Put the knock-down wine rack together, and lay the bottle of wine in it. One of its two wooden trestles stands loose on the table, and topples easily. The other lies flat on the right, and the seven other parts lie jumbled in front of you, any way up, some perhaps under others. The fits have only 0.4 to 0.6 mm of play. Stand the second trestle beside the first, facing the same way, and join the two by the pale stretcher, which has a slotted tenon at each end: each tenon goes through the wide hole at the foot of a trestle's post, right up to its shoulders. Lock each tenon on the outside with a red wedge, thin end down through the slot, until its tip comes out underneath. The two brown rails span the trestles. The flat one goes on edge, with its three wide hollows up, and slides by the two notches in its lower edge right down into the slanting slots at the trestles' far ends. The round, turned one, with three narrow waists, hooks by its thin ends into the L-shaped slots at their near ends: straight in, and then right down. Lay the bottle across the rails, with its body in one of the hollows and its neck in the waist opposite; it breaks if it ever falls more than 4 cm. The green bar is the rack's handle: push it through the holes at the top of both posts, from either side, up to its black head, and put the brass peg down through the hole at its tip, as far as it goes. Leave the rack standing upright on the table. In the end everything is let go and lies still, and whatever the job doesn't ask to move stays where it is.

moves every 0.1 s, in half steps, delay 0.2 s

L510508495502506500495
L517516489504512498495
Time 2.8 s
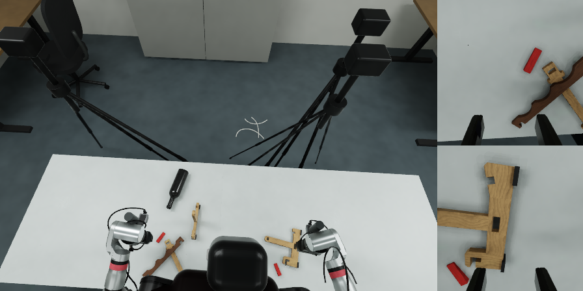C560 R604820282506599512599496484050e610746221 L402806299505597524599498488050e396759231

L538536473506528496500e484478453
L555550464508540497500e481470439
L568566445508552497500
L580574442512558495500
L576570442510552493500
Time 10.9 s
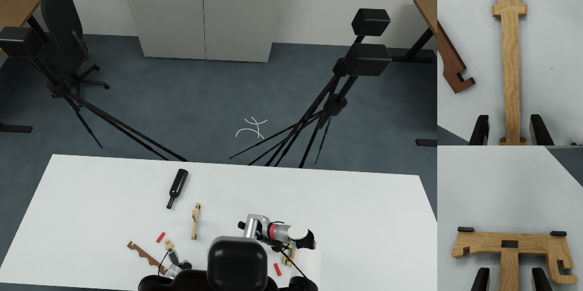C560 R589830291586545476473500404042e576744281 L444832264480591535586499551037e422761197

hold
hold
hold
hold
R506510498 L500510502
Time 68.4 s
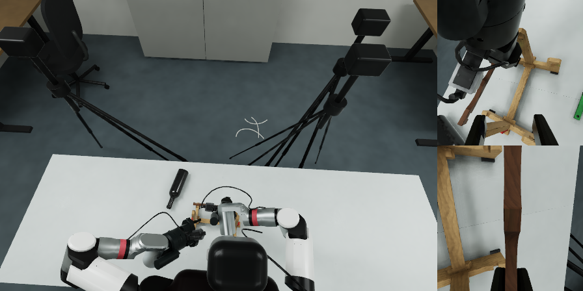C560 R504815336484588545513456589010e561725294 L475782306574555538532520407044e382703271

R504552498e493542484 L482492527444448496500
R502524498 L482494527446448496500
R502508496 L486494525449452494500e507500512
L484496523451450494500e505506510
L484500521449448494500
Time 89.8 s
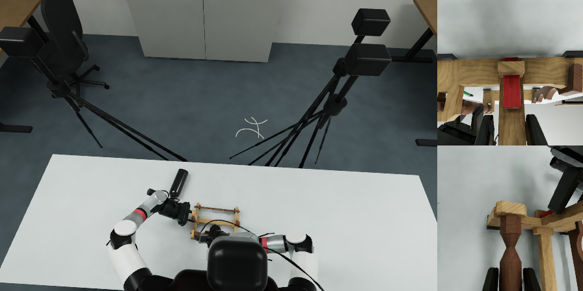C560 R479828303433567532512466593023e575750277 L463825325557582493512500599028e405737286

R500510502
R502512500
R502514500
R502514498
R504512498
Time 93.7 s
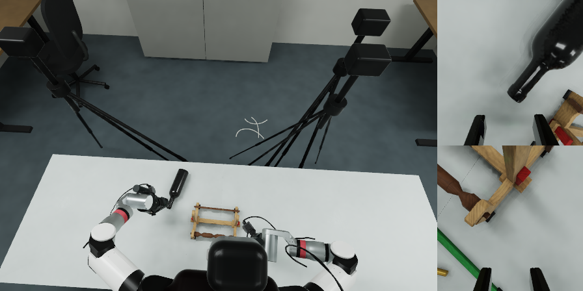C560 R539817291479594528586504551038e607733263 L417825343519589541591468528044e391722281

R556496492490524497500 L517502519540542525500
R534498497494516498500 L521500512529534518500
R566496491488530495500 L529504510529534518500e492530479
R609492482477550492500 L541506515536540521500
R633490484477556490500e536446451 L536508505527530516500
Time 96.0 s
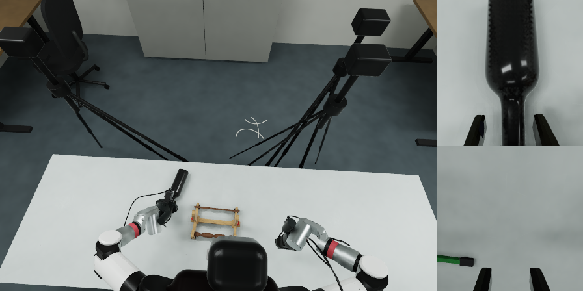C560 R577814285500600509600501492038e618716250 L427836353523568570595500469045e393736277

L498506498498500500460
L498500500500500502470
L496500500500500502474
L498500498500500500474
L498500498500500500474
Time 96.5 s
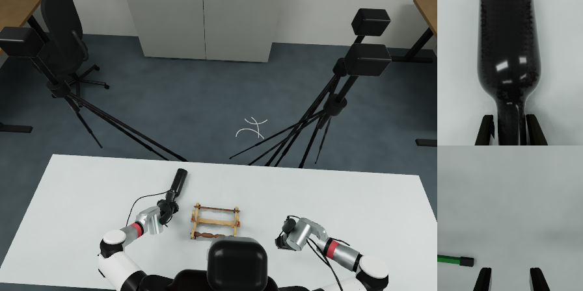C560 R577814285500600509600501492038e618716250 L427838353523568570595500469027e395738277

L498490500
L498478500
L498456502
L498438504
L498446506
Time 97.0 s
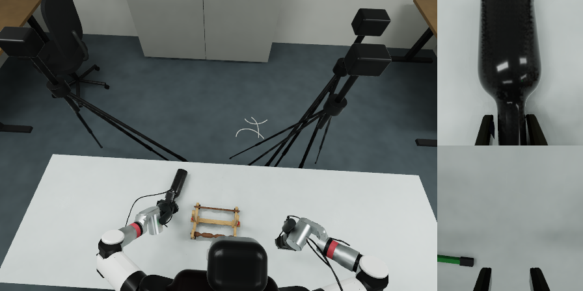C560 R577814285500600509600501492038e618716250 L427835352523569569595500469027e394736277

L498462506
L500482504
L500492504
L500496504
L500496504
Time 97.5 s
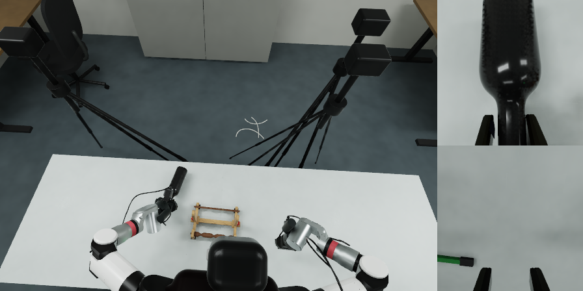C560 R577814285500600509600501492038e618716250 L427826352523568569595500469027e390729277

L500496504
L498496504
L498496502
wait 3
L512486499
L522474498
L550442496
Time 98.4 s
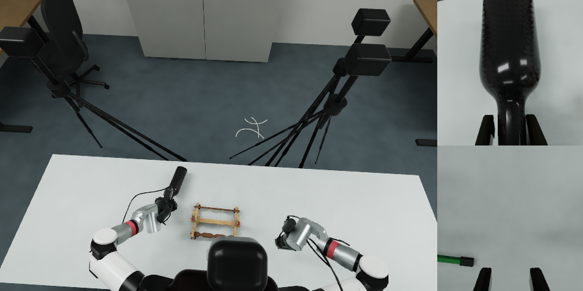C560 R577814285500600509600501492038e618716250 L428825352522568569595501469027e390728278

L568416495
L594402491502498498490
L601402486
L617414479502494498490
L629428476502488496490e553540540
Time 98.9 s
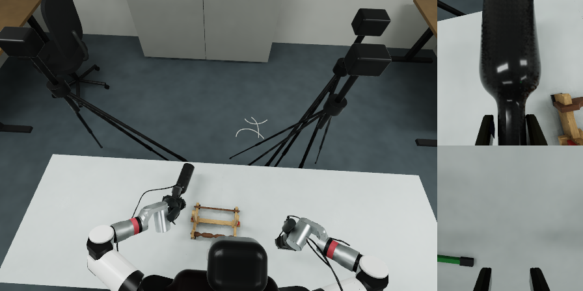C560 R577814285500600509600501492038e618716250 L445806349520569570596501471027e393725282

L638450464500488496490e576564544
L637468454498484496490
L619496433500488498490
L606512420504492498490
L567544403
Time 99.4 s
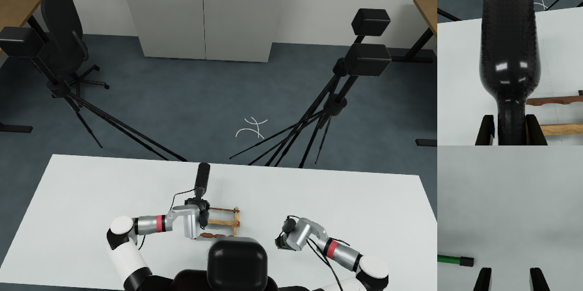C560 R577814285500600509600501492038e618716250 L476795340511568573599500485027e408735290

L543558401502500498490e540572471
L521570400e525572458
L518572398500502500490
L515568403
L513568403500502500490
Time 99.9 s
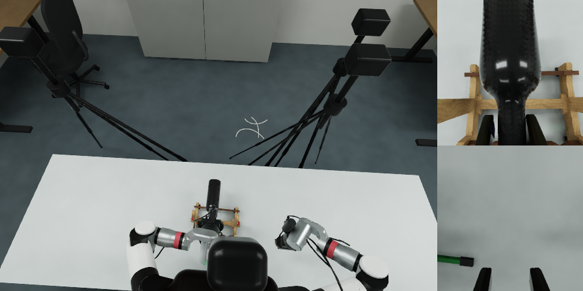C560 R577814285500600509600501492038e618716250 L487808316510565575599500487027e422751286

L509550429
L504534450500500500490
L502514478e502520476
L501508488e499512484
hold
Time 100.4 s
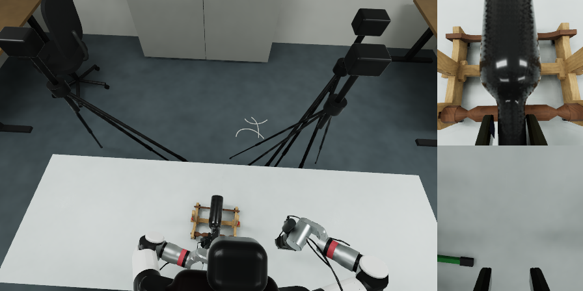C560 R577814285500600509600501492038e618716250 L489819301511564576599500486027e425760278

hold
hold
hold
hold
hold
hold
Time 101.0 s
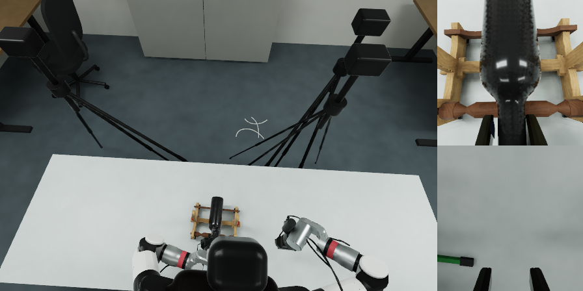C560 R577814285500600509600501492038e618716250 L489819301511564576599499487027e425762277

L500512500
L500522500
L500534498
L500538496500502502490
L498532496
L500522496e497510482
L500510498e495508486
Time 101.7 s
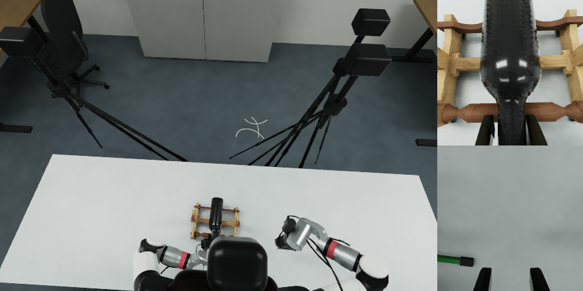C560 R577814285500600509600501492038e618716250 L489826301510564576599500487027e426763275

L500506496
L500504496
L500504496
L500504496
L500504496
L500504496
L500504496
L500502496
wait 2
R490502507504494502490 L500500498500500500520
R483506515506486504490 L500500498500500500520
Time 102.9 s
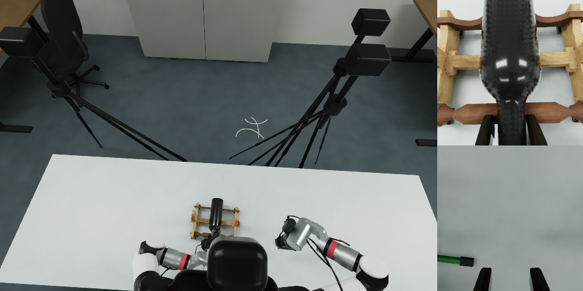C560 R577814285500600509600501492038e618716250 L489827301510564576599500487027e426764273

R460514531513470511494 L499486490500500500516
R445518548521458514500 L497472482
R431522543525448516500 L484452469498496496500
R422526536527442518500 L467436464493492492500
R416528508526440520500 L428450497477476482500e408474479
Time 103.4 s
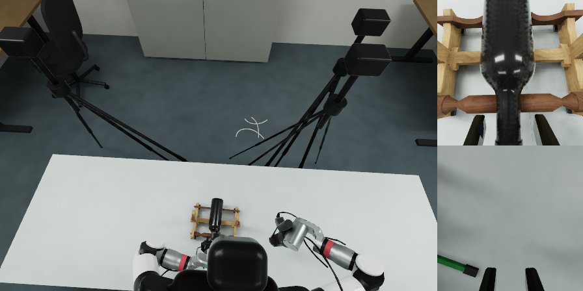C560 R566817294485596522597509524029e617721251 L488822296510565575599499487045e421762272

R417530486526440520500 L392470534464462471500e364442476
R415530460526440520500 L372476556460452469500
R414528446526440520500 L376476559457452467500
R412528422525440518500e495544466 L394474564457452467500
R411528408525442518500e493546460 L407476565458450469500
